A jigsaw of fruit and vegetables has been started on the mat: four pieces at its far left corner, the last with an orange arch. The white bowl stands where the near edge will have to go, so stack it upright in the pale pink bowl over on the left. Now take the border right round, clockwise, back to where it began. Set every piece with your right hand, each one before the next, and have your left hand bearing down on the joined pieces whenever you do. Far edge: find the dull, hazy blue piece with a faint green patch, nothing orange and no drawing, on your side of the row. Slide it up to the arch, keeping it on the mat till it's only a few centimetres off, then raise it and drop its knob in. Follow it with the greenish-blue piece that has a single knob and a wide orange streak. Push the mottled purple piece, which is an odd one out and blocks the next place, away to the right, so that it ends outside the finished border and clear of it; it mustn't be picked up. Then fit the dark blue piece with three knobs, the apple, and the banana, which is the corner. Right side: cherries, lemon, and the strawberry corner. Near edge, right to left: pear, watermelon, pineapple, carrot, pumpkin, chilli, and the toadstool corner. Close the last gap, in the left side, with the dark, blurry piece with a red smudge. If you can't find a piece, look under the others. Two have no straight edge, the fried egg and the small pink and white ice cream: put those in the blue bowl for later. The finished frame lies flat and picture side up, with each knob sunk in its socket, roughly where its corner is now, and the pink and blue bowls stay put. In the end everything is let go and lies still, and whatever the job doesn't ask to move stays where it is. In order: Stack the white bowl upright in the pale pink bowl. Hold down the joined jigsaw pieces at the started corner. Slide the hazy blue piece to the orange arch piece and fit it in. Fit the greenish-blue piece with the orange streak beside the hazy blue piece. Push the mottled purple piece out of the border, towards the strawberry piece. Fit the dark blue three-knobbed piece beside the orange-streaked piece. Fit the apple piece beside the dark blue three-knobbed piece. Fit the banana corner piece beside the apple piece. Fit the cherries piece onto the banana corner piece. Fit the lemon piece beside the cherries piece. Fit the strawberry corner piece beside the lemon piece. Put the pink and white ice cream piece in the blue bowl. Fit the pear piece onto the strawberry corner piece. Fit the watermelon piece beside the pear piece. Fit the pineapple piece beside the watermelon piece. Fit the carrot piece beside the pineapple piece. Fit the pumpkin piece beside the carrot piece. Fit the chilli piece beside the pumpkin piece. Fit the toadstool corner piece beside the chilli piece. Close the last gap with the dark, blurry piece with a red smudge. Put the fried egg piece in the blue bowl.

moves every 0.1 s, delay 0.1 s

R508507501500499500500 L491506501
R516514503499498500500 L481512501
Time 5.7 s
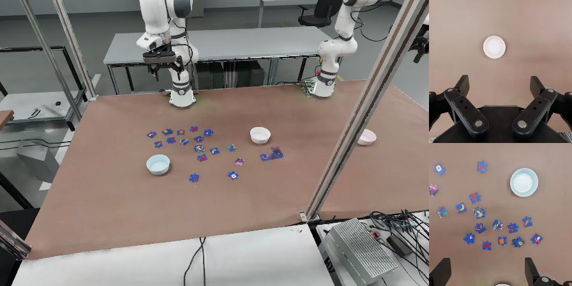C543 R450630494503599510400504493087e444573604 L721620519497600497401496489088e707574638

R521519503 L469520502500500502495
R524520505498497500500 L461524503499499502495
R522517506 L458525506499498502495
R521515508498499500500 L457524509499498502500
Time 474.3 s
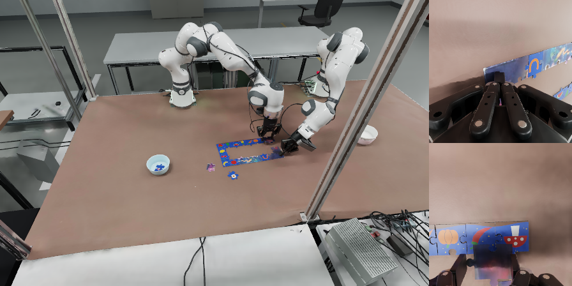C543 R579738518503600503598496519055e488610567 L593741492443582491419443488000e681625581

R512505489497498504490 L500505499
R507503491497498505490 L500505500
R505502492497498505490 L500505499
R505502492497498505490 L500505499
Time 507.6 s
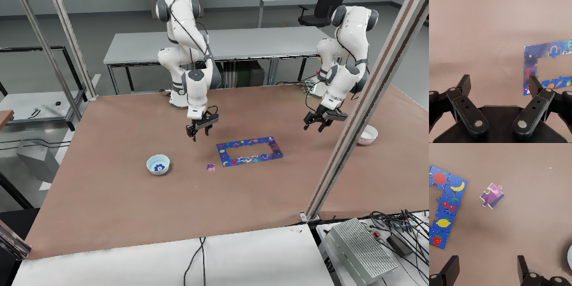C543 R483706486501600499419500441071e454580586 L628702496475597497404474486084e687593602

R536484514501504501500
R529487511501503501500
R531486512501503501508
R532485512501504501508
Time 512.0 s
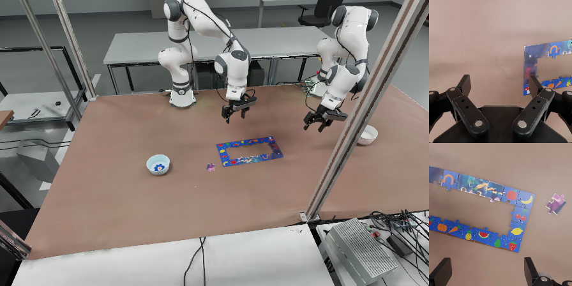C543 R527691502500600500412501452086e462579592 L628702496475597497404474486084e687593602

R498500502
R498501502
R498501502
R499501502
R499501502
R499501501
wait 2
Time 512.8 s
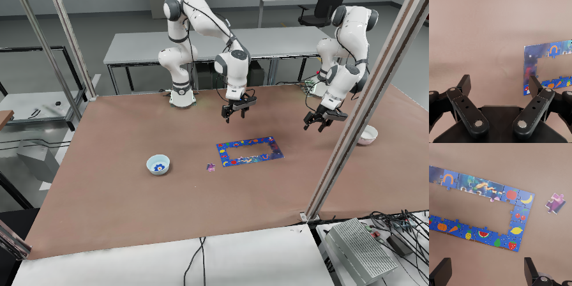C543 R526691502500600500412500452086e462579592 L628702496475597497404474486084e687593602

hold
hold
hold
hold
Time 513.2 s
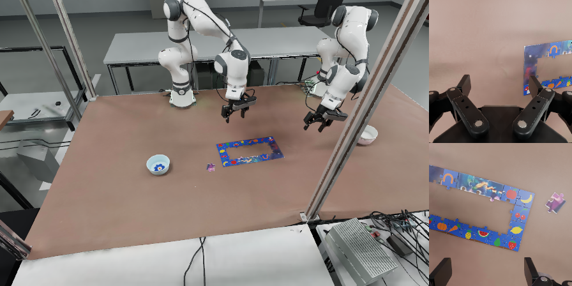C543 R526691502500600500412500452086e462578592 L628702496475597497404474486084e687593602

hold
hold
hold
hold
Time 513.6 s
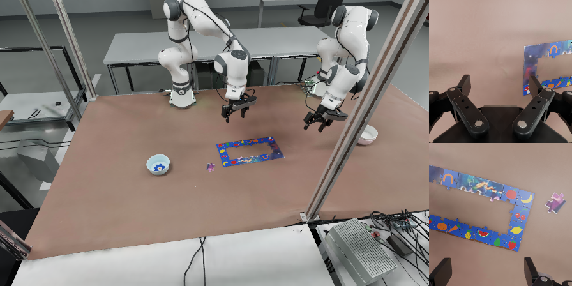C543 R526691502500600500412500452086e462578592 L628702496475597497404474486084e687593602

done
